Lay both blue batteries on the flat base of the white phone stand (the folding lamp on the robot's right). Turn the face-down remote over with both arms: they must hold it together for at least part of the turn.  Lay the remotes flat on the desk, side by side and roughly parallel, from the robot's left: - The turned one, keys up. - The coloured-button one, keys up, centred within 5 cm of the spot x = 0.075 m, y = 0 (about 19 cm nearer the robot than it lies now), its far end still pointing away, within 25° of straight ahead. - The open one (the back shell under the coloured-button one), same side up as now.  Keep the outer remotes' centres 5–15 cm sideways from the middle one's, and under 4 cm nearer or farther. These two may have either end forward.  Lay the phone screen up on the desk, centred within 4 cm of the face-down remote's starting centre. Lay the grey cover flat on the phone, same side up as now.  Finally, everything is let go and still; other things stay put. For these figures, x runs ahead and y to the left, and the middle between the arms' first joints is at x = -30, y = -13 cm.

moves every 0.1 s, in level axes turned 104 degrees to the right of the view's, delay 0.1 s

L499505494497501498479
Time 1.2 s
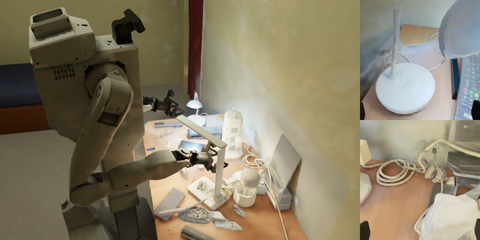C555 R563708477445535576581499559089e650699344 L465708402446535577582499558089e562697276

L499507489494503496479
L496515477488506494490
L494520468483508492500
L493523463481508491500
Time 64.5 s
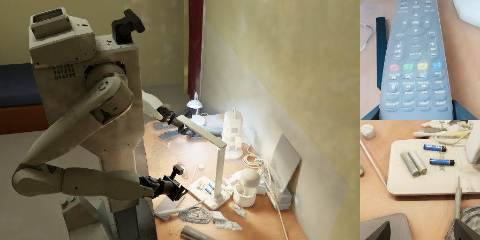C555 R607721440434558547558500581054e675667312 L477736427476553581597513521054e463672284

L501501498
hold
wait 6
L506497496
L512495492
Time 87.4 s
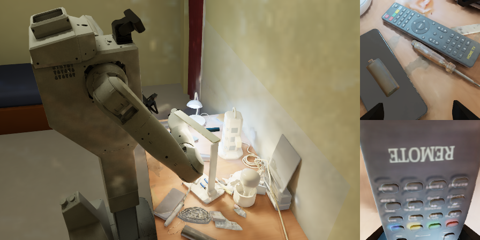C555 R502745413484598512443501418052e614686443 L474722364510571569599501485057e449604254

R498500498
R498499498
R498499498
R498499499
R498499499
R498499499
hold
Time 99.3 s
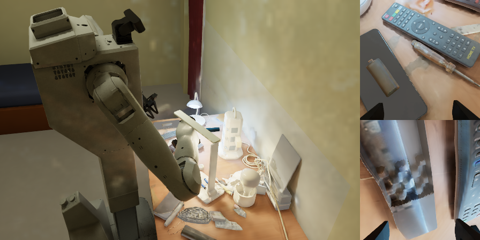C555 R512735429459591499430468436055e642683444 L474722364510571569599501485057e449604254

R529500506480521508500
R529500505479521507500
R529502502479522504500
R528502500478523502500
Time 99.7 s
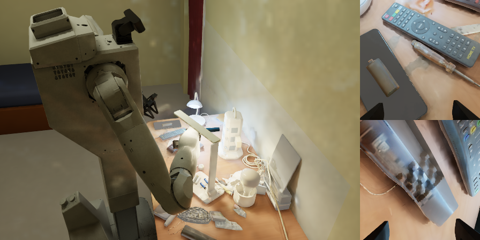C555 R521733433445583488421444474055e660681439 L474722364510571569599501485057e449604254

R526502494477523500500
R526502493476523499500
R525502491476523498500
R525503492476523498500
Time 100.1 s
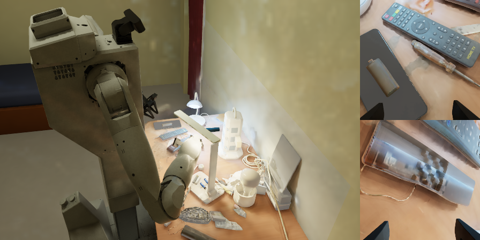C555 R530732433438577481422442522055e672679432 L474722364510571569599501485057e449604254

R525503492476523498500
R525503492476523498500
R525503490475523498500
R525503490475523498500
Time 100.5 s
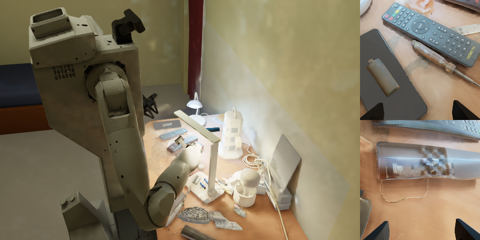C555 R539732432432570479437459566055e682678424 L474722364510571569599501485057e449604254

R523502490477521498500
R516503491485513499500
R516503491484515499500e513502472
R518500493485516500500e516499468
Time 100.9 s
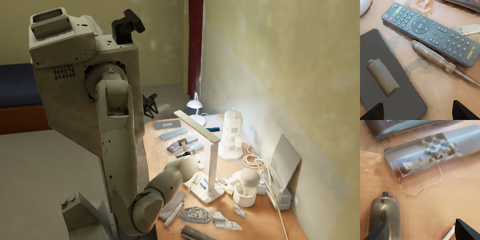C555 R547732430428565478457482588055e690676414 L474722364510571569599501485057e449604254

R519496497488517501500
R524500489488515500500
R522501488490513499500
R521499492495512500500
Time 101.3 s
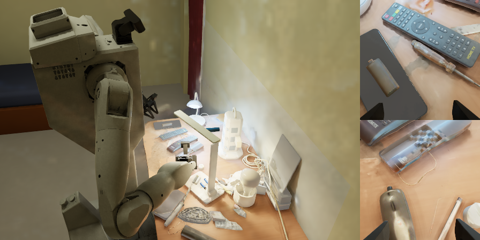C555 R554731431423562486479496598055e697674403 L474722364510571569599501485057e449604254

R523497494497512501500
R521496495498510501500
R537494493498518501500
R555489495498527502500
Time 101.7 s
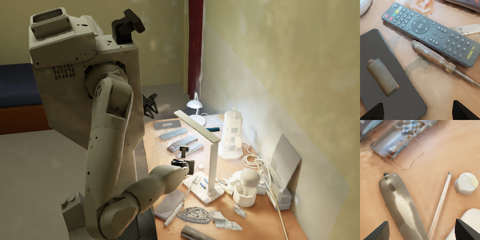C555 R563729432421561498496498600055e704670393 L474722364510571569599501485057e449604254

R573484497499537503500e535453398
R589482497499544503500e468482282
R604478498499552503500e364501202
R608478501499554502500e337500202
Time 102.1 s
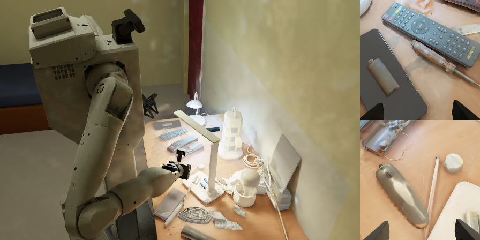C555 R571727431420559510512500599055e708666379 L474722364510571569599501485057e449604254

R617477504500556501500e312495208
R617482505500554499500e319489229
R617487502498551497500e326484249
R615493498497547495500e334479268
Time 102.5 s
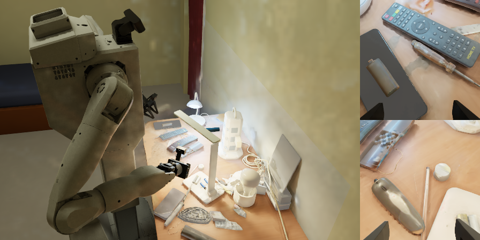C555 R571722433417553519522500598055e701671358 L474722364510571569599501485057e449604254

R613497496497544494500e342476288
R608499494497541493500e351473308
R603502492496538492500e361472327
R597504489496534492500e372471346
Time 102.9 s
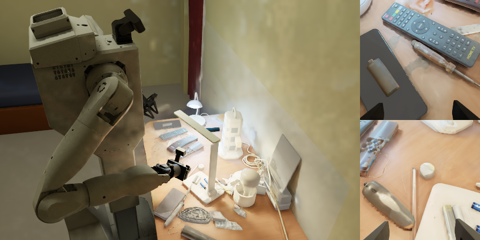C555 R576719435419551528533501594055e691673339 L474722364510571569599501485057e449604254

R590505488496531491500e383470365
R581506486496527492500e395471383
R572507485496524492500e407473401
R562507485496520493500e420475418
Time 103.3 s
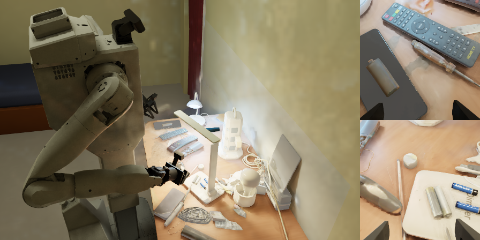C555 R585719435423552538545501589055e679672321 L474722364510571569599501485057e449604254

R552506486496516494500e434478434
R541505487496513495500e448482451
R528504489497509496500e463486466
R515502492498505498500e478491480
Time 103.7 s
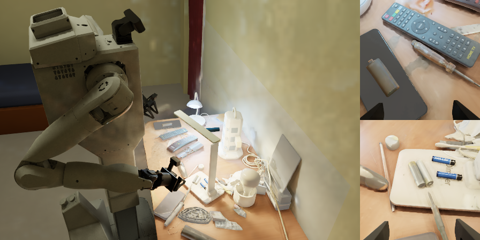C555 R595720434430556545555501584055e666668307 L474722364510571569599501485057e449604254

R504500496
hold
hold
hold
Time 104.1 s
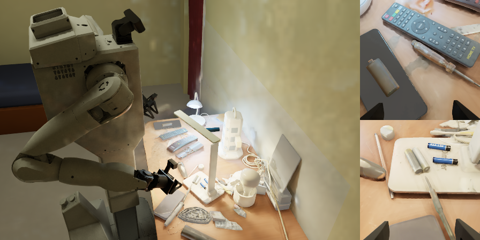C555 R600721431434558547559502581055e661665302 L474722364510571569599501485057e449604254

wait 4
R501502507502500502482
R502504515503500504482
R503508526504501506491
R502509533506501508500e508523527
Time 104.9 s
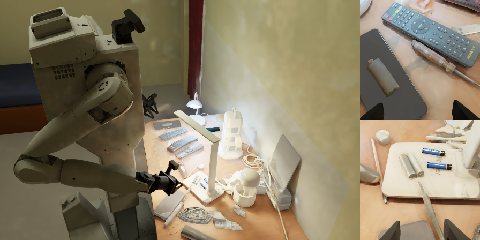C555 R600722435432554549559500581037e661668305 L474722364510571569599501485057e449604254

R501507527505501507500e511517523
R503509527504500506500
R504508532506500508500
R504511528504501507500
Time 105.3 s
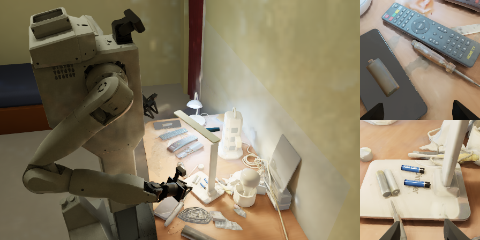C555 R602724447427543553559500581037e663676314 L474722364510571569599501485057e449604254

R497508527504501506500
R494506524504500506500
R495507521502500505500e502513521
R493505516e504509517
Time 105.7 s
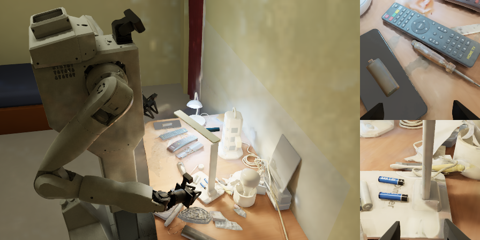C555 R601727457424533556559500581037e661683322 L474722364510571569599501485057e449604254

R492504511
R491504507
R493505505
R494504506
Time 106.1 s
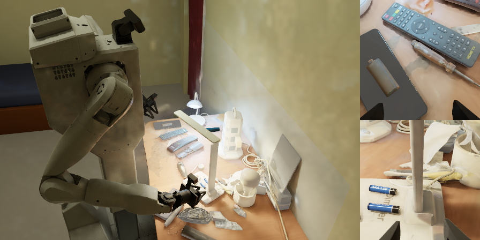C555 R598728461423531556559500581037e662686327 L474722364510571569599501485057e449604254

R496503504
R496504503e505501505
R495504503e505501506
R495505503
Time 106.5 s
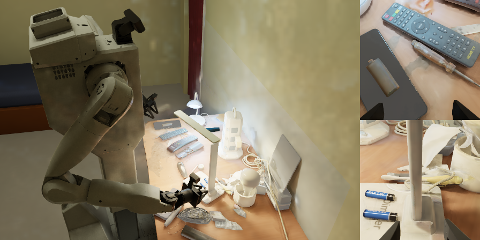C555 R596729463423531556559500581037e662687328 L474722364510571569599501485057e449604254

R497503503
R498502502
R500502501
R500503500
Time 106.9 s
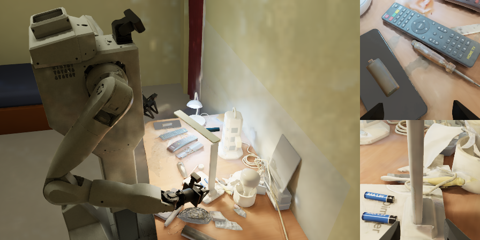C555 R595729463423531556559500581037e662688330 L474722364510571569599501485057e449604254

R500502500
hold
hold
hold
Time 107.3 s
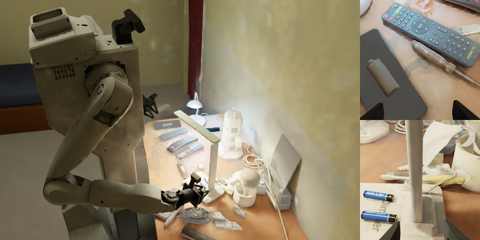C555 R595729463423532556559500581037e662688330 L474722364510571569599501485057e449604254

R496501501
R493502502
R487503506
R483502509
R483501511
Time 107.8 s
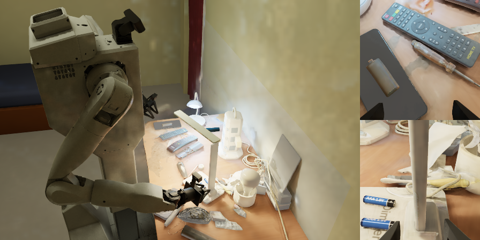C555 R592730465423532556559501580037e661689331 L474722364510571569599501485057e449604254

R484500512e499507514
R489500509e503505512
R493500506
R498500504501500500471
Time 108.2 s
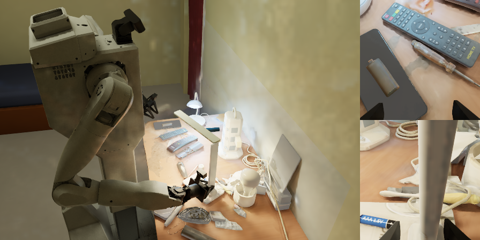C555 R585731468423531556559501581037e660692336 L474722364510571569599501485057e449604254

R500500502501500500471
R501500500500500500484
hold
hold
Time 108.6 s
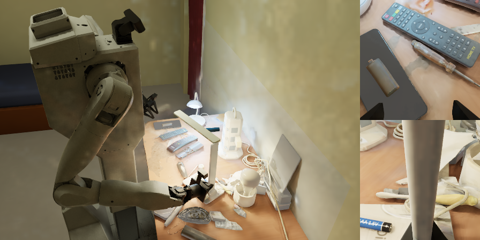C555 R585731469424531557560501580011e660692337 L474722364510571569599501485057e449604254

hold
R501500501
R503500503
R505500506500498500500
R508500510
R510500513500499500500
R510500513500499500500e509502513
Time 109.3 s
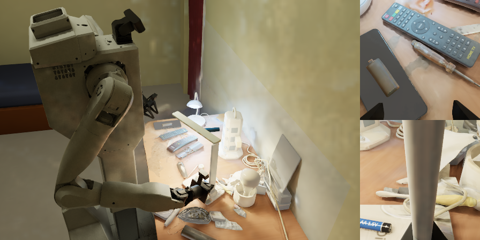C555 R586731470422531554557501582011e661693339 L474722364510571569599501485057e449604254

R508500510
R507500509
R507499509500500500500
R507499509
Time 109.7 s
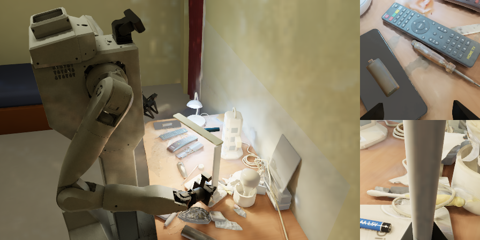C555 R588731473420531552555501584011e664693343 L474722364510571569599501485057e449604254

R507500508
R506500508501501500500
R506500507
R505500506
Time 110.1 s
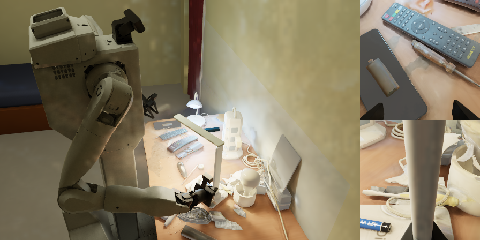C555 R590731475420531551554501584011e664694344 L474722364510571569599501485057e449604254

R504500505
R503500504
R503500504
R503500503
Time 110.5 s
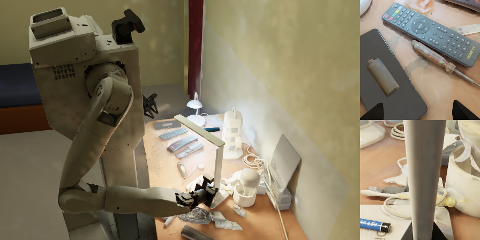C555 R590731476420531551554501584011e665694345 L474722364510571569599501485057e449604254

R502500502
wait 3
R502500501
R502500502
R502500503
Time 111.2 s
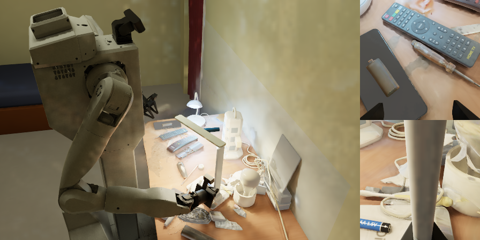C555 R591731476420531552555500584011e665694345 L474722364510571569599501485057e449604254

R502500502
R501499501500501500529
R500500500499500500529
R497500498499499500519
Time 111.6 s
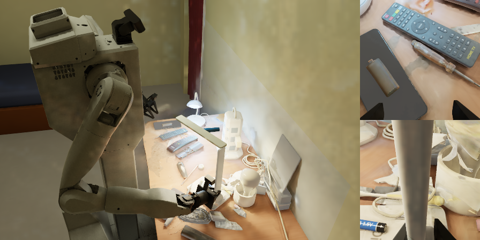C555 R593731478422531554557500582028e665694346 L474722364510571569599501485057e449604254

R495500496
R495499496
R496500496
R497500498
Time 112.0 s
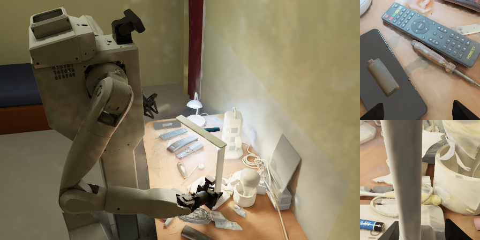C555 R593731479422531554557500582039e665694346 L474722364510571569599501485057e449604254

R503499495
R509499493
R517498487
R525499482
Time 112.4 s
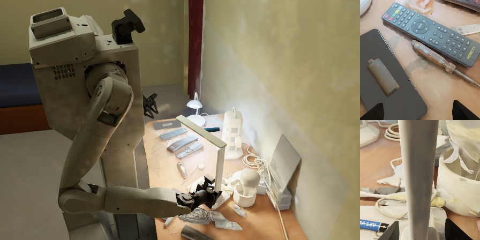C555 R593730477421531553555500583039e666693344 L474722364510571569599501485057e449604254

R526499471495500493500
R523498462491500487500
R520495453488500481511e512474463
R520496448485500478511e508473462
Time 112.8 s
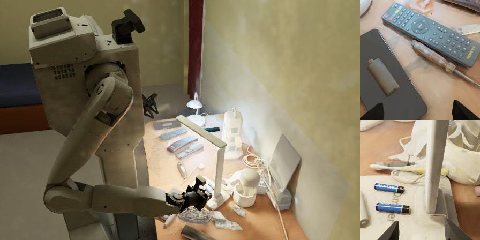C555 R603729465426545549555500583041e673685335 L474722364510571569599501485057e449604254

R518494446485500478506
R515494446485499478500
R514496459488499482500e506481481
R511496473492499488500e495492484
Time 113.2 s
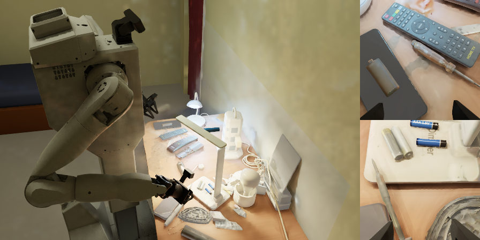C555 R610727444445576535555501583048e678675324 L474722364510571569599501485057e449604254

R504498490497502495500
R500499497
hold
hold
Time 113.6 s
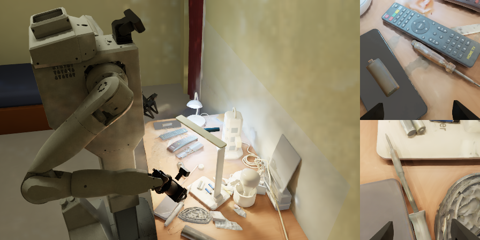C555 R612727439451581532556501583048e677673320 L474722364510571569599501485057e449604254

hold
R508499497499496498481
R516497494498492496481
R532493489497486491491e527484508
R543491485496481488500e530479507
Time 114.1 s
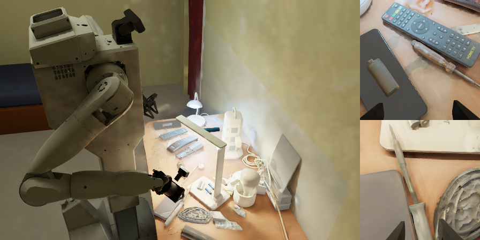C555 R616726437452584526549501587029e681671322 L474722364510571569599501485057e449604254

R535492488497485491500
R524495490497489494500
R511497495498494497500e496502498
R502498500e493505497
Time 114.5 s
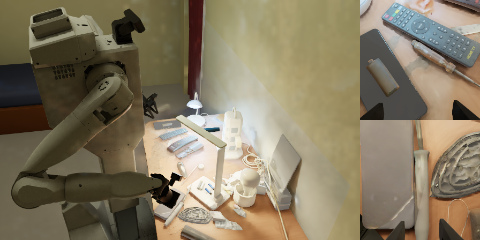C555 R630723432459590512531501595029e689665324 L474722364510571569599501485057e449604254

R498499501
hold
hold
hold
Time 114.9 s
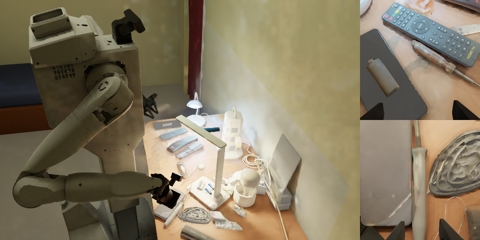C555 R630723433459590513531501595029e687667324 L474722364510571569599501485057e449604254

R492503502500499500495
R485506504501498501495
R475510508501497501500e474528507
R472513513501497501500e467535511
R470511513501498502500e469532510
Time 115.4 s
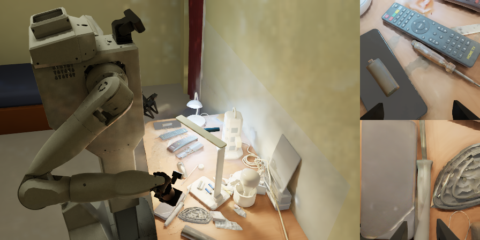C555 R624726434459590511527500596024e684671326 L474722364510571569599501485057e449604254

R473509510500498503500
R480508510501498501500
R485510507
R486507506500499500500e481515505
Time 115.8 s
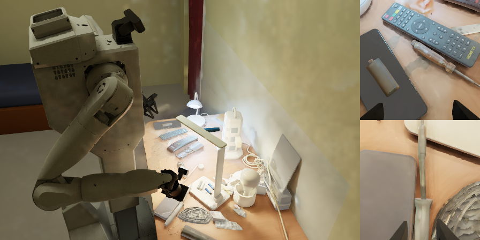C555 R613730437455589510523501597024e675681330 L474722364510571569599501485057e449604254

R490506506501499500500e478514502
R491503505
R493503502
R495504502
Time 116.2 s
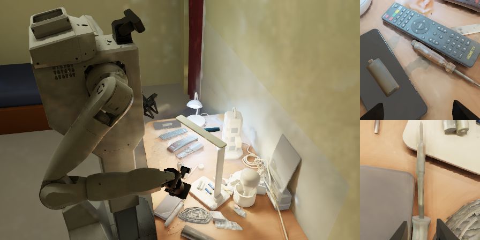C555 R608731439454588510522500598024e670685331 L474722364510571569599501485057e449604254

R495505503500499500500e489507502
R494505503e488508502
R493504504
R495503502
